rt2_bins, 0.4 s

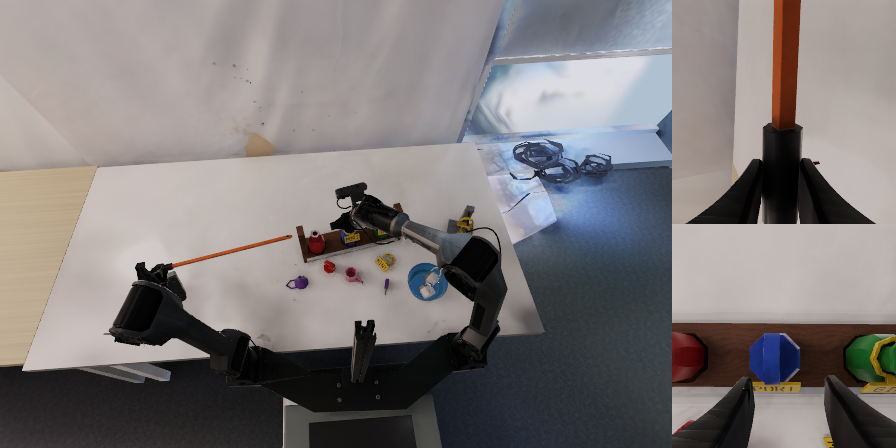R 351 -30 156, 43 8 -90, 22 -97 2, 41. L 250 536 119, 90 8 -43, -43 -10 -90, 20. Camera -183 39 1031, 52 -1 -86, -6 -100 -3

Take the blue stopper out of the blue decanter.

0 130 134 128 129 133 124 152 128 128 128 128 128 128 255
